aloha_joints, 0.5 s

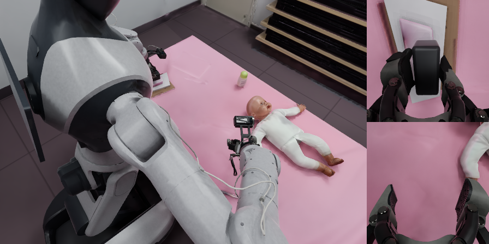R joints -55 2 28 -114 -29 -19 7, 363 -285 169, 47 57 -67, 78 -63 1, 90. L joints 86 -23 -64 -115 27 22 -52, 339 337 94, 33 -6 -94, -18 -98 0, 35. Camera -83 -490 900, 36 47 -81, 79 -61 0
[1.506, -0.403, -1.124, -2.008, 0.465, 0.383, -0.904, 0.29, -0.955, 0.033, 0.484, -1.982, -0.505, -0.337, 0.129, 0.75]

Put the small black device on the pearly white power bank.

[1.551, -0.382, -1.150, -2.003, 0.442, 0.401, -0.864, 0.09, -0.955, 0.033, 0.484, -1.982, -0.505, -0.337, 0.129, 0.74]
